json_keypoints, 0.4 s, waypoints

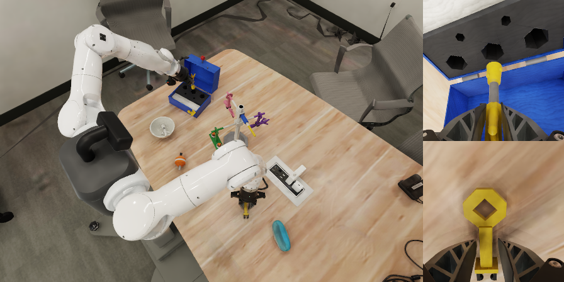R 359 -284 15, -20 -24 -95, 78 -63 0, 23. L 554 393 147, 57 -1 -82, 4 100 1, 13. Camera 44 -447 1146, 31 41 -86, 79 -61 0
{"right": {"points": [383.1, -254.7, 129.3, 342.4, -270.2, 15.4, 375.7, -297.2, 15.2]}, "left": {"points": [484.7, 394.5, 245.6, 554.3, 409.3, 147.6, 553.0, 376.2, 147.3]}}

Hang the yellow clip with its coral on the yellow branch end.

{"right": {"points": [384.1, -254.4, 128.9, 351.7, -277.2, 15.2, 367.6, -290.5, 15.2]}, "left": {"points": [484.9, 393.9, 245.9, 554.6, 405.7, 148.0, 553.8, 378.9, 147.9]}}
